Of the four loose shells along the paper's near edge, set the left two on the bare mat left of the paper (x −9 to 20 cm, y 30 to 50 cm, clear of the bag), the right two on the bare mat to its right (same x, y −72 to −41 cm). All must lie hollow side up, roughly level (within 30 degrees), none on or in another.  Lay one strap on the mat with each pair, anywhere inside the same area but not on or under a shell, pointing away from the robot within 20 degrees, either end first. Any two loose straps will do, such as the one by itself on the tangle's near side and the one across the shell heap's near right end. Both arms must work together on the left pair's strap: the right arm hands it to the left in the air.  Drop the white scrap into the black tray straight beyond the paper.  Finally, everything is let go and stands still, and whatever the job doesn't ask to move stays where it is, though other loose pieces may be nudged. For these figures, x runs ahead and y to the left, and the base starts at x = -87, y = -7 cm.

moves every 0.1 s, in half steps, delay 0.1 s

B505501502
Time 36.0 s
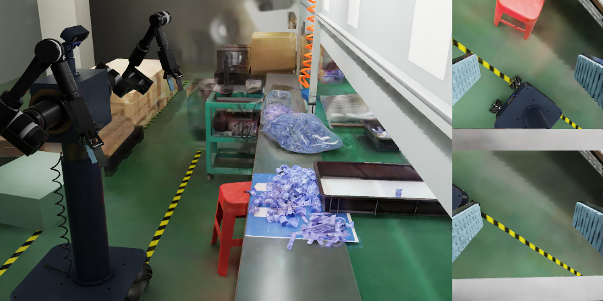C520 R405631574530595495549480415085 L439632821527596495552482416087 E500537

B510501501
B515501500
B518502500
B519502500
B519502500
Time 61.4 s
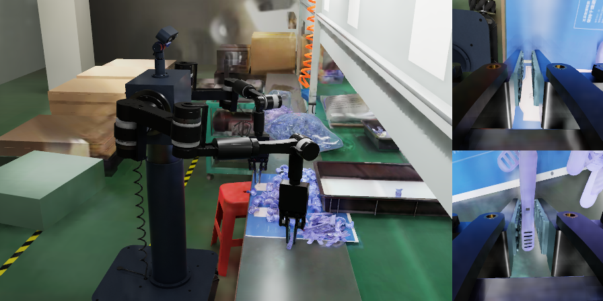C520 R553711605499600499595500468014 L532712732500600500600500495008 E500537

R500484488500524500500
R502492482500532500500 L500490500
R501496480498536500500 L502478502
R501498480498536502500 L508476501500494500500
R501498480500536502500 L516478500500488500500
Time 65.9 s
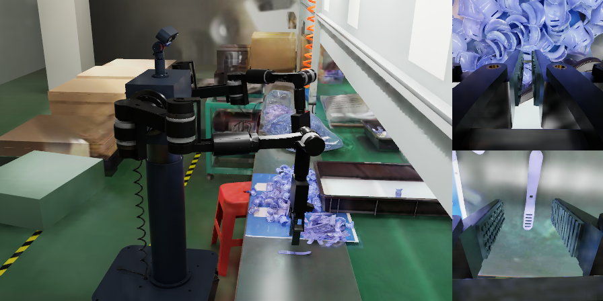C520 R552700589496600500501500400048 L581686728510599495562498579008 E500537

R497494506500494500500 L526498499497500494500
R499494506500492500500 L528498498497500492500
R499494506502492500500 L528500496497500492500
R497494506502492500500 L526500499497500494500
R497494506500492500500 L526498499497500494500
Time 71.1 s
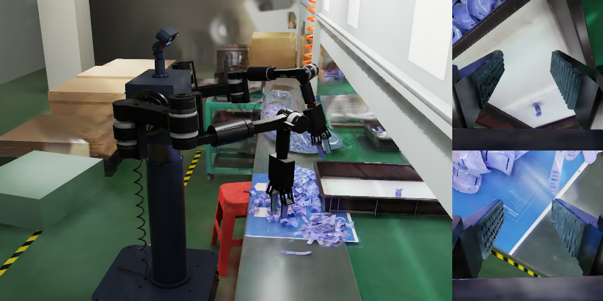C520 R540696631499600501555501416048 L605678726531594485561493579048 E500537

R397522663504468501500
R454508565502488500500
R492502513
hold
hold
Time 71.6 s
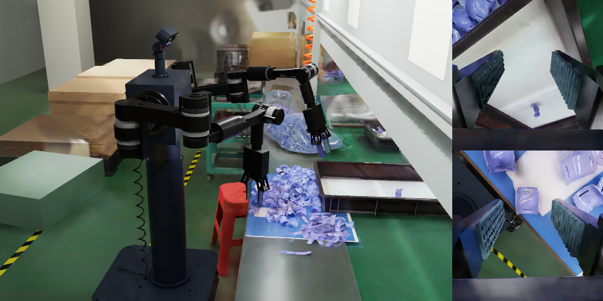C520 R524700660499600503570503429048 L605678727531594485560493579048 E500537

hold
R500510502495502507500
R499520504489504511500
R495526507493502509500
R497526504
R498516502
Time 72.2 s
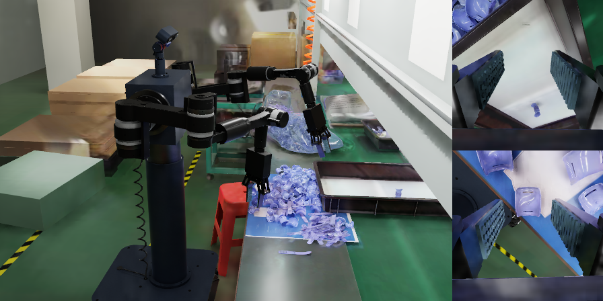C520 R524704660493600499568504427048 L605678727531594485560493579048 E500537

R498514500
R498518500
R498516500
R500510500
R500508500
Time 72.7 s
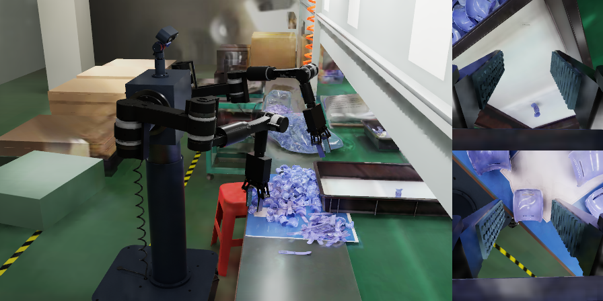C520 R524708660493600499568504427048 L605678727531594485560493579048 E500537

R500506500
R500504500
R500502500500500500473
R500500500500500500473
R500500500500500500481
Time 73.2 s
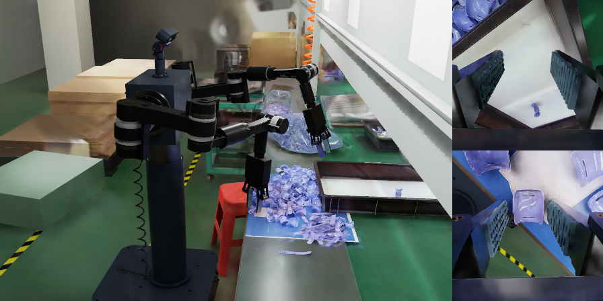C520 R524709660493600499568504427035 L605678727531594485560493579048 E500537

R500500500500500500493
R500500500500500500493
R500500500500500500493
R500490500
R500480500
R500476498
R500476498
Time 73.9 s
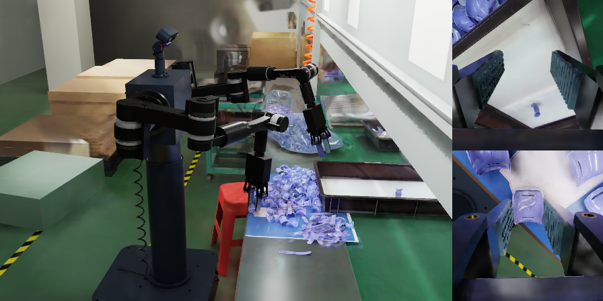C520 R524707660493600499568504427029 L605678727531594485560493579048 E500537

R501476494
R501476492
R501486494
R500494498
hold
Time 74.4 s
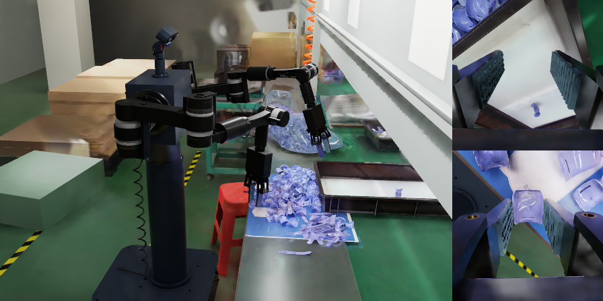C520 R525702659493600499568504426029 L605678727531594485560493579048 E500537

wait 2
R509502479498504500490
R533504417496520503490
R551504338493538507490
R551504271489554509490
R528504236489562511490
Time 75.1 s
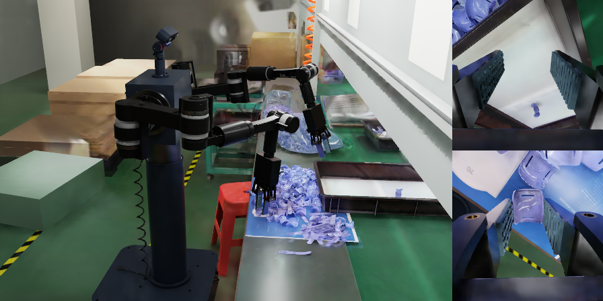C520 R531702636489599497553503415029 L605678727531594485560493579048 E500537

R499502230490564513490
R470500254492558515490
R457500308496546513490
R466500381499530506490
R484498454500512502490
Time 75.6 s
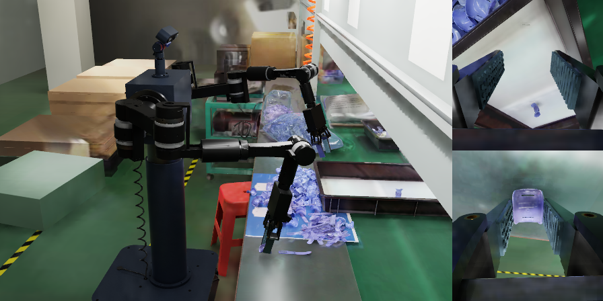C520 R528703576477597498506499400029 L605678727531594485560493579048 E500537

R497498492
hold
hold
hold
hold
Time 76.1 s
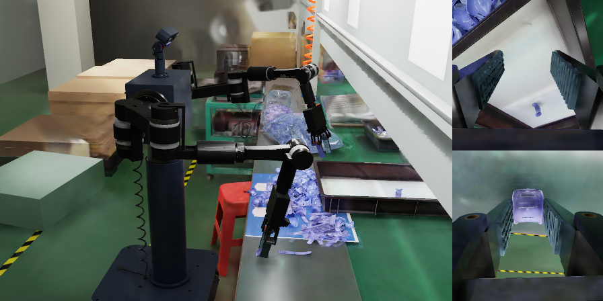C520 R526703573476597499503500400029 L605678726531594485561493579048 E500537

L455520470505506507500
L338568405515516524500
L206608356529528538500
L296570408522522525500
L282556436525524523500
L232558456534524526500
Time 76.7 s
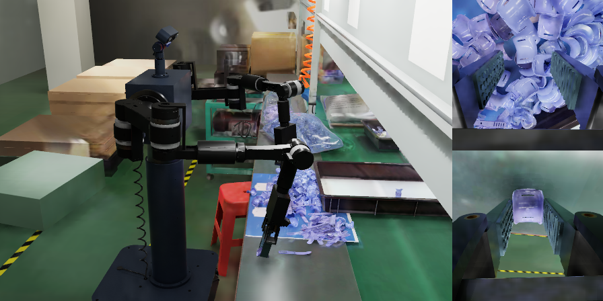C520 R526703573476597499503500400029 L559694705509600498573495569048 E500537

L269540467529526520500
L410512492513512506500
L484502498
hold
hold
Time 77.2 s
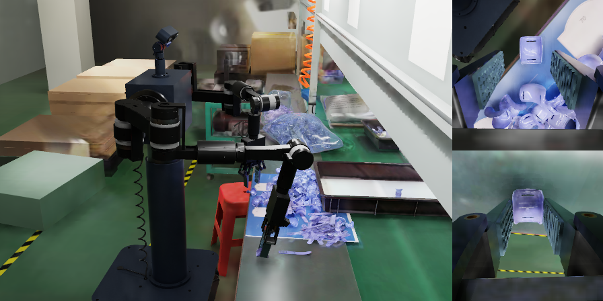C520 R526703573476597499503500400029 L524701700499599513582493558048 E500537

hold
R500506500 L501510506490498497500
R500512498 L502518512481494493500
R498514498 L502522512485496494500
R498514500 L503524510494500499500
R500514500 L503526504
R500514500 L500526502
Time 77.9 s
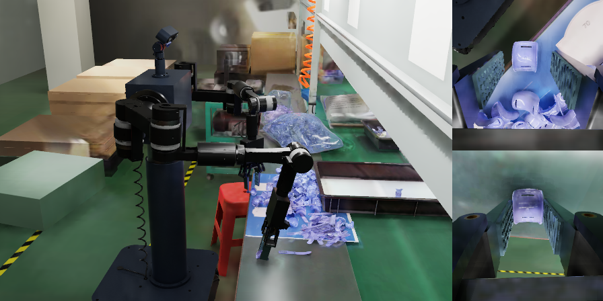C520 R526705573476597499503500400029 L524706703502600505579496561048 E500537

R500512500 L500520500
R500510500 L500514500
R500508500 L500506498
R500508500 L500502498
R500504500498500500521 L500502500500500500473
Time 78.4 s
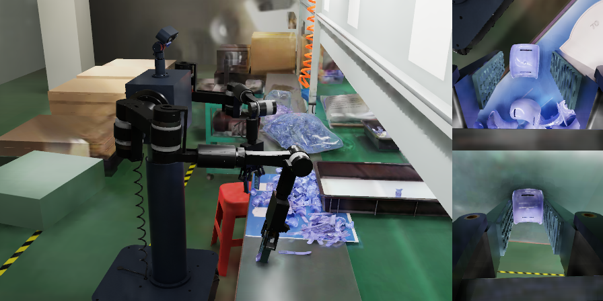C520 R526708574476597499503500400029 L524709703501600505579496561048 E500537

R500500500498500500521 L500502500500500500473
R500500500500500500517 L500500498500500498480
R500500500500500500505 L500500498500500500493
L502500500498500500493
L500500500498500500493
